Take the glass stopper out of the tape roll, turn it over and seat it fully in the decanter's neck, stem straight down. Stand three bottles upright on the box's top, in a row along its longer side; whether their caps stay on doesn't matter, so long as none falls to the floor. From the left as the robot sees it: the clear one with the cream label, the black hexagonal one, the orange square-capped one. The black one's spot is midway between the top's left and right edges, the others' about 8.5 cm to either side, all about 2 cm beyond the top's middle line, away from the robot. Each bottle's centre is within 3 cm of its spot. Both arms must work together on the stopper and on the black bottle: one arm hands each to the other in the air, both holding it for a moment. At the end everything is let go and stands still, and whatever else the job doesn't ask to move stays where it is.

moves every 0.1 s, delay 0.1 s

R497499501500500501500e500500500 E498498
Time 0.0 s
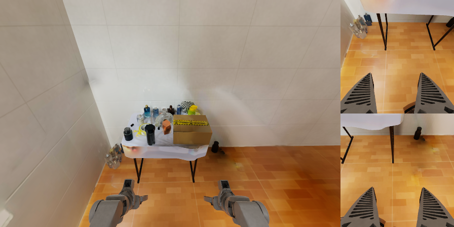C533 R569713350503586551600497500119e557608232 L454713350500586552600499501119e443608231 E500533

R489497504501501504500e499500501
R477493509502502508500e497500501
R466487515504503511500e495499503
R458481520505504514500e494499504
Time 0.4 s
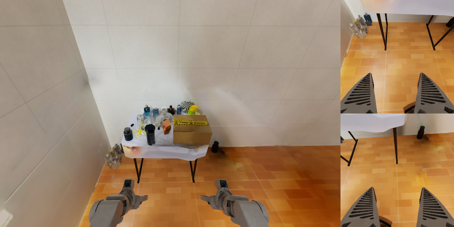C533 R560711352495585552600508497119e556608232 L454713350500586552600499501119e443608231 E500533

R450476523505505517500e493499505
R444469526505505519500e492499506
R441461528506505521500e492499506
R438454529506506523500e491498506
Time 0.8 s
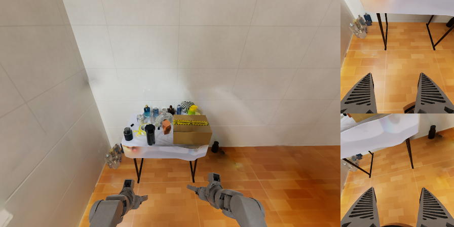C533 R537699361476577559593535492119e553607234 L454713350500586552600499501119e443608231 E500533

R438448529505506525500e490498507
R440441529505506526500e490498508
R446435529505506526500e490498507
R452432527505505525500e490498507
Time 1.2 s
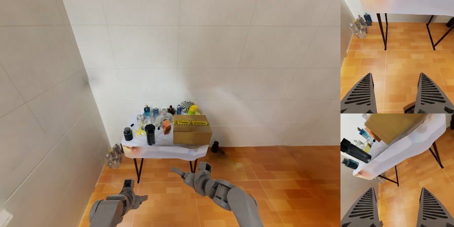C533 R512676371455560566573568488119e549607236 L454713350500586552600499501119e443608231 E500533

R457430525504505525500e490497506
R463429522503505524500e490497506
R470431519503504522500e491497505
R474434515503503521500e492497505
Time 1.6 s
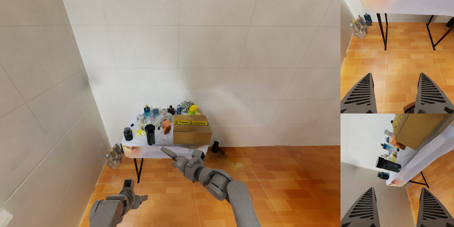C533 R496648379441539571544589487119e546606238 L454713350500586552600499501119e443608231 E500533

R479441512503502519500e493498505
R484449510502502517500e494498505
R489458508501501513500e495498504
R493468505501500509500e496498504
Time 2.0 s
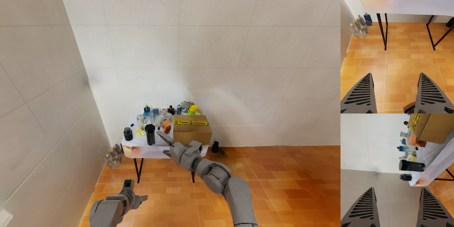C533 R489627383435522573521597489119e543605240 L454713350500586552600499501119e443608231 E500533

R496480503501500506500e497499502
R499492502e499499500
R501497501
R501498501
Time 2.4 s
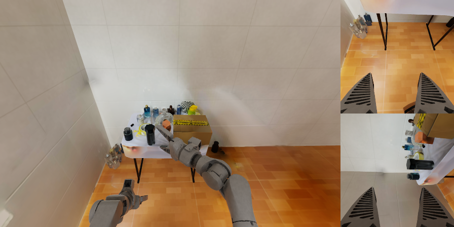C533 R488623383434518573516598489119e543605241 L454713350500586552600499501119e443608231 E500533

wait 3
L500497504501501500500e497500501
L501491514503504499500e490499504
L504481527507509498500e480497508
L505471538510513498500e471494512
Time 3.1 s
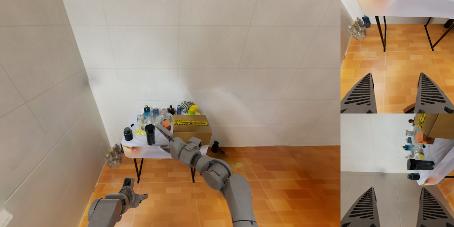C533 R488622384434518573515598489119e543605241 L456708357507582556600497492119e436607234 E500533

L506463543511517497500e463491516
L507455543512522498500e456486520
L508450538512525499500e452480522
L509448528511527499500e450475524
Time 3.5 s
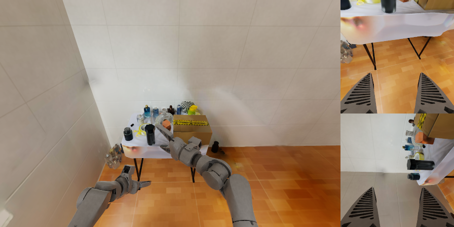C533 R488622384434518573515598489119e543605241 L461693371526573563594496465119e423602240 E500533

L508448517509529500500e450469524
L504451504507530502500e452463524
L499455492504530504500e455459523
L492460481502529505500e459456520
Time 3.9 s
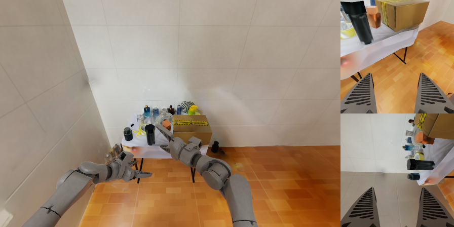C533 R488622384434518573515598489119e543605241 L466674372552568552571500429119e405589249 E500533

L486465474500526506500e465455517
L482471470498524507500e471456514
L480474470498521506500e477460512
L479478474498517505500e482465508
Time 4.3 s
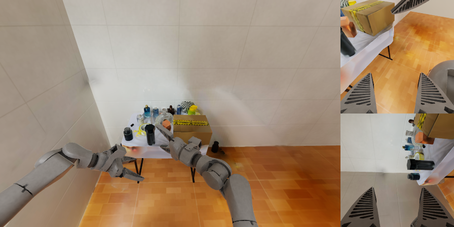C533 R488622384434518573515598489119e543605241 L461661360561573530542502409119e393573255 E500533

L482486478497512505500e488474505
L488491487498507503500e493484503
L496495495500503501500e497493501
L500498498
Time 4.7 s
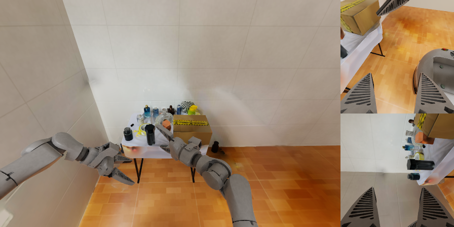C533 R488622384434518573515598489119e543605241 L456658354561576521532501405119e389565257 E500533

L501499498
hold
hold
hold
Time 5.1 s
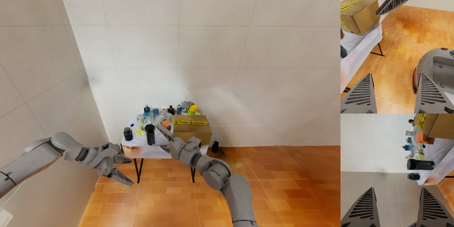C533 R488622384434518573515598489119e543605242 L456658354561576521531501405119e389565257 E500533

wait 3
B505501499
B510502499
B515502500
B518503500
B520504500
B521504500
B521504500
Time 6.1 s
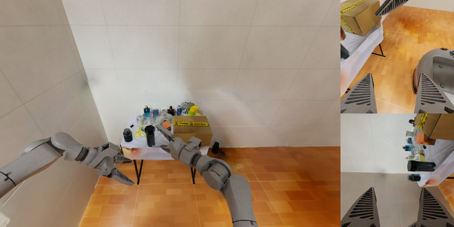C534 R483625386435518574515598489119e537607243 L451660356561576521531501405119e383568259 E500533

B522504500
B522505500
B522505500
B522505500
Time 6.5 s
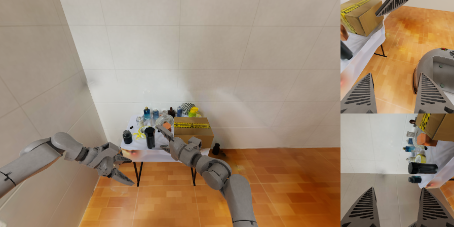C532 R486620387435518574515598489119e540603244 L454656358561576521531501405119e386563260 E500533

B522505500
B521504500
B521504500
B521504500
